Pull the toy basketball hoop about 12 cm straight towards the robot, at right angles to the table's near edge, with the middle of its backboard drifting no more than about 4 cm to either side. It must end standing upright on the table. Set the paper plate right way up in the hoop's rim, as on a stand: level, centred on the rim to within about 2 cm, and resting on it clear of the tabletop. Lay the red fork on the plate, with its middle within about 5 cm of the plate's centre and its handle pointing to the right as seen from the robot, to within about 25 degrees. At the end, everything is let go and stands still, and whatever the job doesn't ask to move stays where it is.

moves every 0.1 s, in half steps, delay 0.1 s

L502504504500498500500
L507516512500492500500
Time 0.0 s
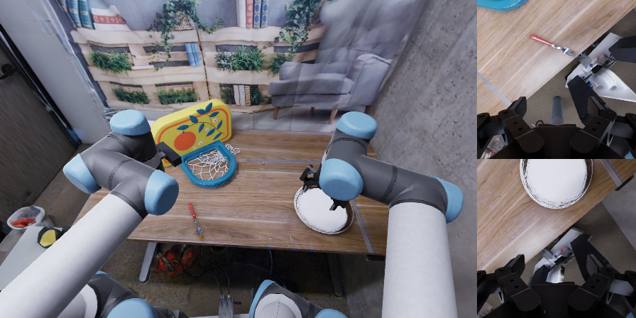C547 R562651345498600500573501431085 L439653347500600498573498431085

L514532526500482500500
L521556543500470500500
L530582559499458502500
L537606571499446502500
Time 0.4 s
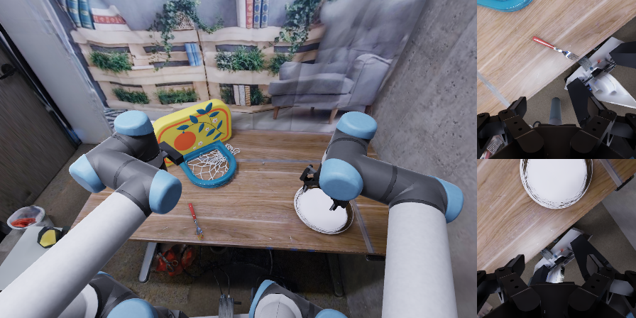C547 R562651345498600500573501431085 L440656350500600498577499436085

L541628576501436503500
L541646578501428503500
L541662576501420503500
L540674570501416503500
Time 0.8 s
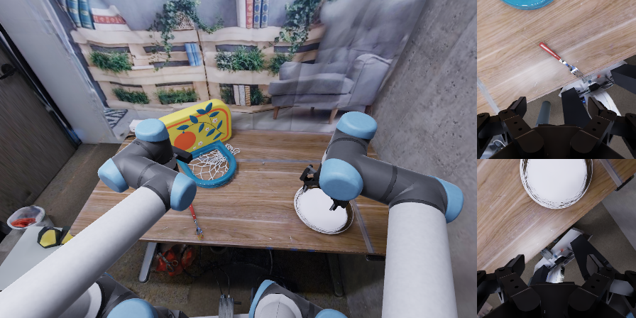C547 R562651345498600500573501431085 L445669359500600499590499457085

L535680562501414503500
L530682552500414500500
L525680538500414500500
L518672527500418500500
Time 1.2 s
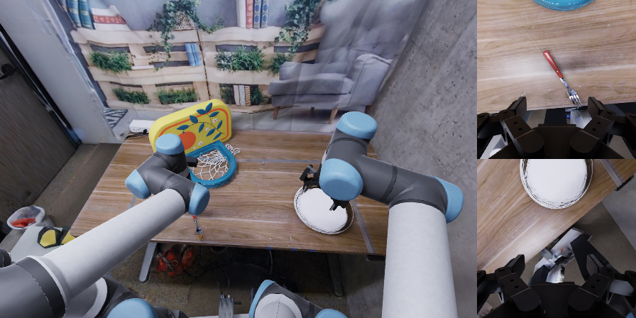C547 R562651345498600500573501431085 L449690367500600499600500491085

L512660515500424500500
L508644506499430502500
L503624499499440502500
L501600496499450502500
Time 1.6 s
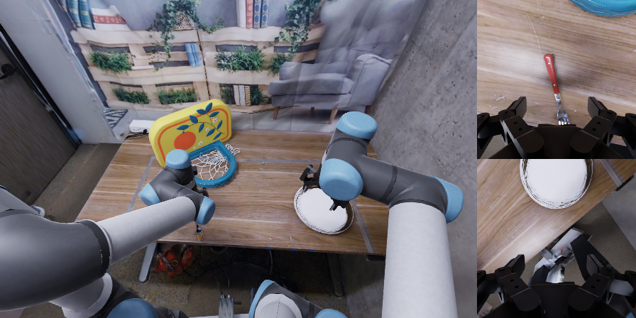C547 R562651345498600500573501431085 L451709371500600500597500524085

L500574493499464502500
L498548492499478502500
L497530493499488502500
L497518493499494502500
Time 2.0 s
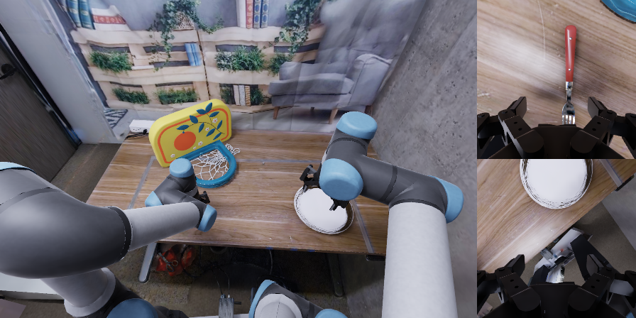C547 R562651345498600500573501431085 L452718371500600500592500540085

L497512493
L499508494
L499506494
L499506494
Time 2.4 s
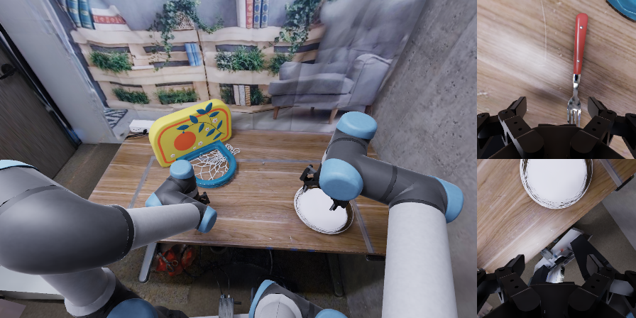C547 R562651345498600500573501431085 L452719370500600500591500541085

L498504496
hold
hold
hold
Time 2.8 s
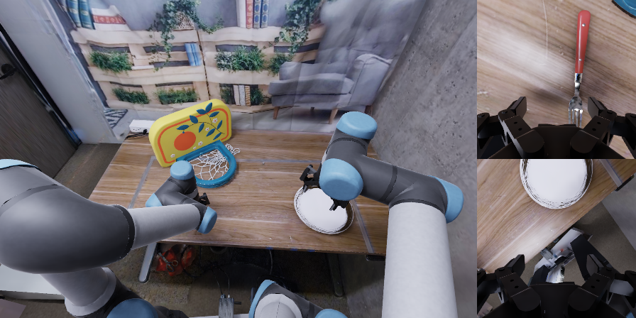C547 R562651345498600500573501431085 L451720370499600500591501541085

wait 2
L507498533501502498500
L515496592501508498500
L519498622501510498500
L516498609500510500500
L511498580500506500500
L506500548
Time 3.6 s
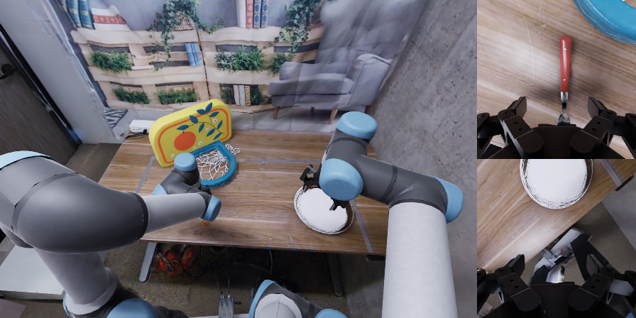C547 R562651345498600500573501431085 L453720381500600500592500538085

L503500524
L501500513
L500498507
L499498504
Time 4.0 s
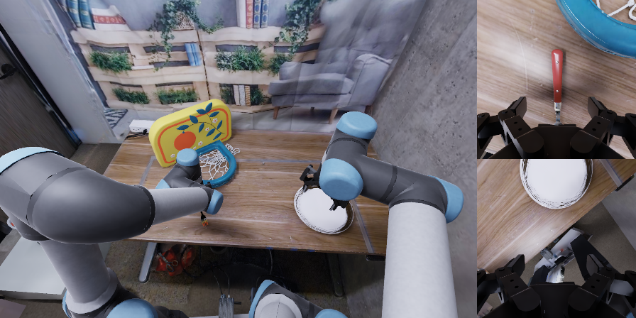C547 R562651345498600500573501431085 L454720385500600500593500537085

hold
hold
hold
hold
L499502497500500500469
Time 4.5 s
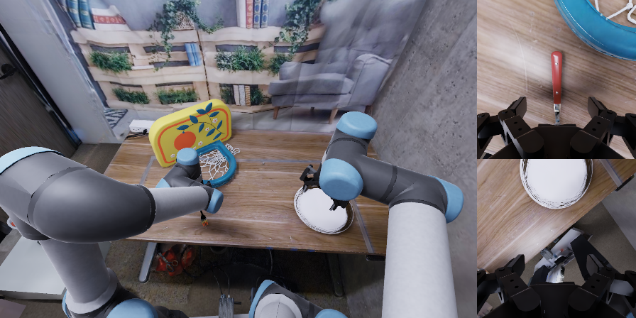C547 R562651345498600500573501431085 L454720385500600500593500537085

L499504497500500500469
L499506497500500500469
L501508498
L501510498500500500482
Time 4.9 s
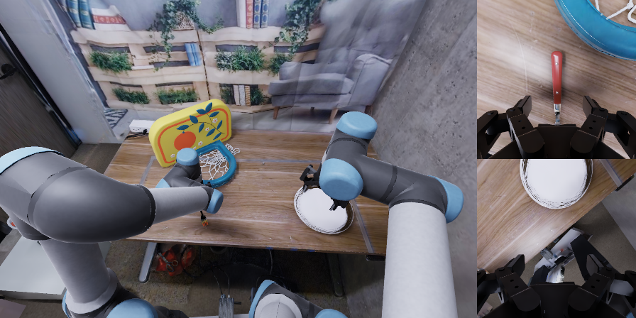C547 R562651345498600500573501431085 L454720385500600500593500537065

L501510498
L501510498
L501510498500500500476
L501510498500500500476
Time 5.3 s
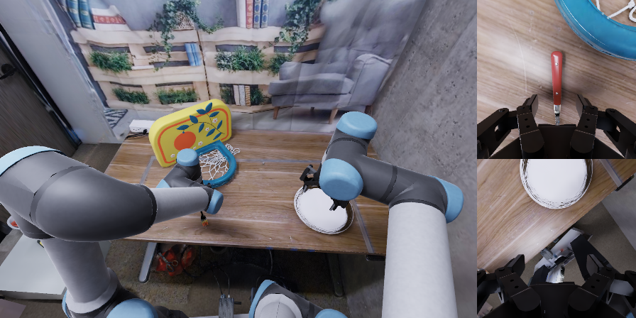C547 R562651345498600500573501431085 L454721385500600500593500537054

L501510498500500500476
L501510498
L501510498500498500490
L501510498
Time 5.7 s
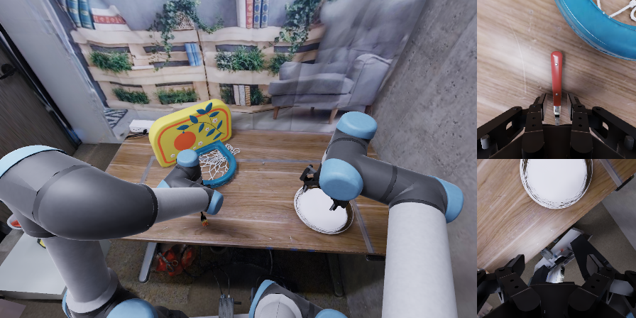C547 R562651345498600500573501431085 L454721386500600500593500537030

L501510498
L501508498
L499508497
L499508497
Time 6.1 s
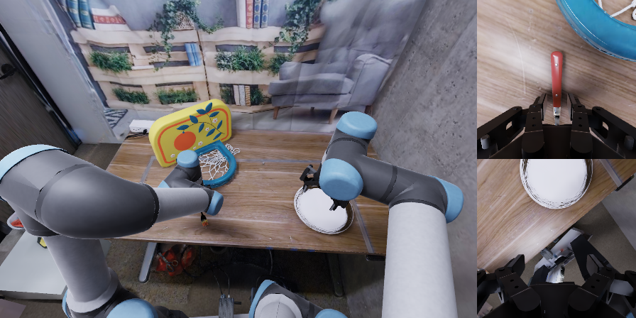C547 R562651345498600500573501431085 L454722386500600500592500538030

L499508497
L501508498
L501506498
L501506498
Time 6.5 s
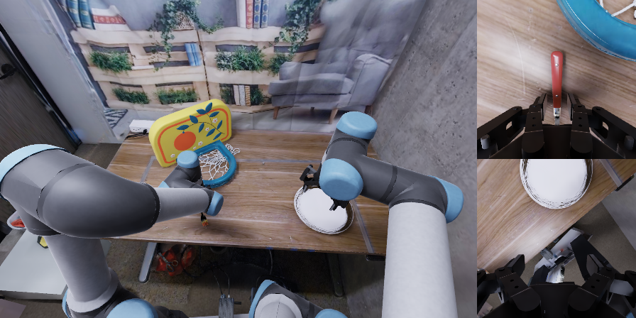C547 R562651345498600500573501431085 L454723386500600500592500538030

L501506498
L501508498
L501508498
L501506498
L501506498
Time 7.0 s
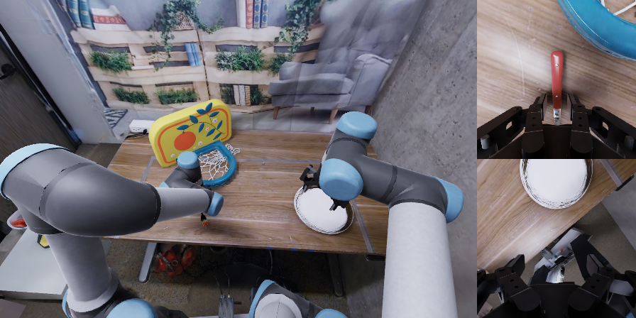C547 R562651345498600500573501431085 L454724385500600500592500538030

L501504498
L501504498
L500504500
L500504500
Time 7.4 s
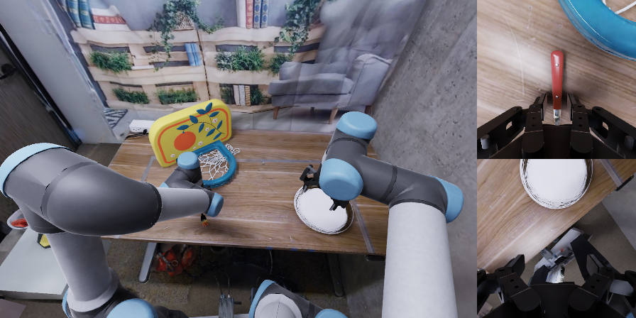C547 R562651345498600500573501431085 L454724385500600500592500538030

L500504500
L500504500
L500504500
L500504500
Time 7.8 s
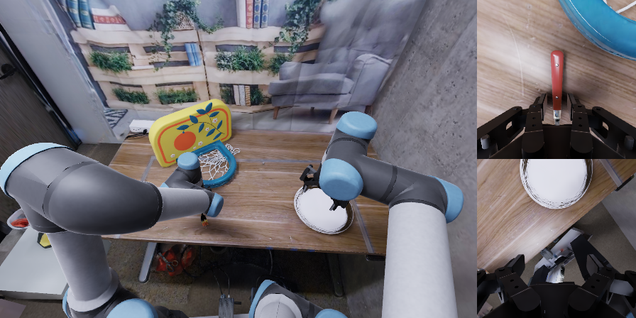C547 R562651345498600500573501431085 L454725385500600500592500538030

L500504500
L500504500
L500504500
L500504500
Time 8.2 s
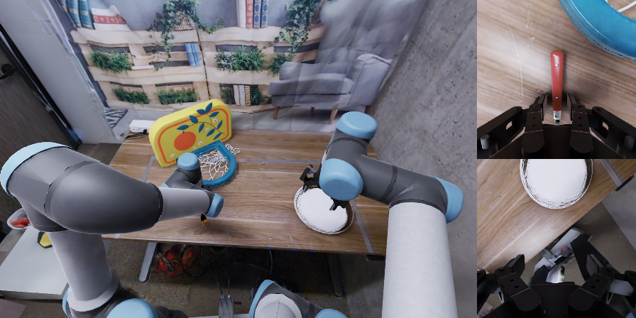C547 R562651345498600500573501431085 L454725385500600500592500538030

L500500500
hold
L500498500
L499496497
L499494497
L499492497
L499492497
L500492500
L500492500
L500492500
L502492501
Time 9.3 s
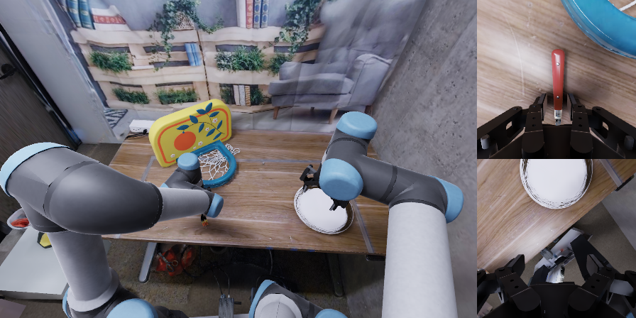C547 R562651345498600500573501431085 L454725385500600500592500538030

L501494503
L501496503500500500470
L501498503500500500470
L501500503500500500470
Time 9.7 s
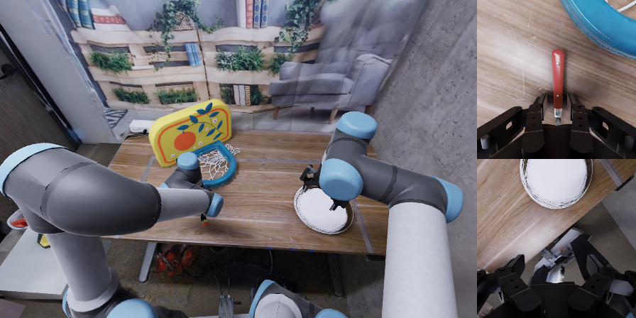C547 R562651345498600500573501431085 L454725385500600500592500538030

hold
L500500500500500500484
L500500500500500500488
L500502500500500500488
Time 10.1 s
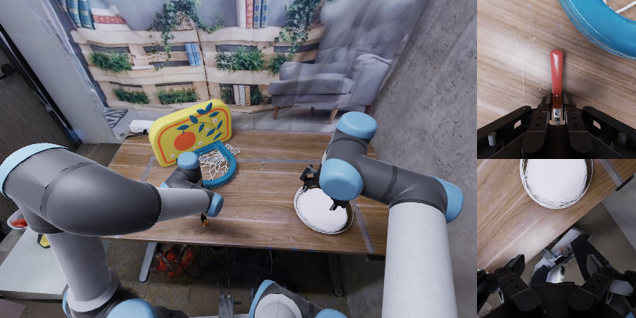C547 R562651345498600500573501431085 L454724385500600500592500538013

L500502500500500500488
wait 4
L498490499
L498480499
L498450499500506500490
L500422500500514500490
L500402500500526500490
L500390500500536500490
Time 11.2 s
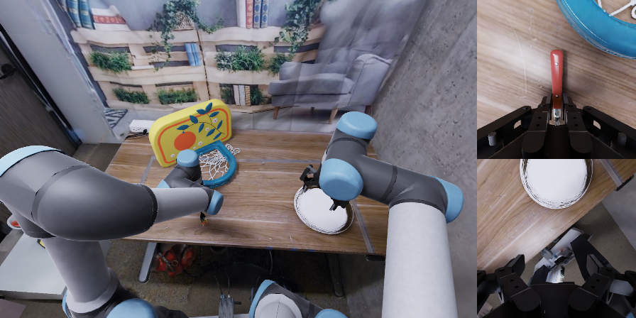C547 R562651345498600500573501431085 L454720385500600500593500536013

L500402500500536500490
L500416500501532498490
L500440500501522498490
L500462500501514498490
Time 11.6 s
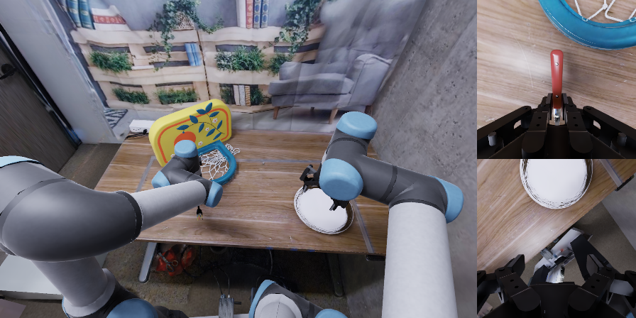C547 R562651345498600500573501431085 L454709385500600500597500523013

L500476500500508500490
L500486500
L500490500
L500492500
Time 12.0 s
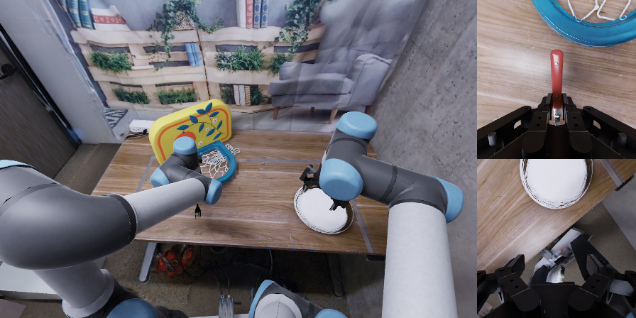C547 R562651345498600500573501431085 L454706385500600500598500518013

L500494500
hold
hold
hold
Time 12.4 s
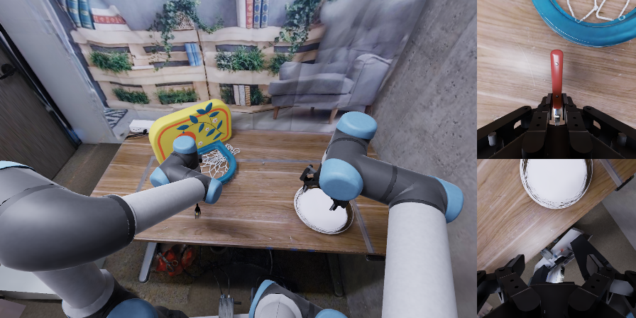C547 R562651345498600500573501431085 L454705385500600500598500518013

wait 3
L496502499
L482502498500506500490
L463500494500514500490
L440500489500526500490
L416498482500536500490
L394498475500544500490
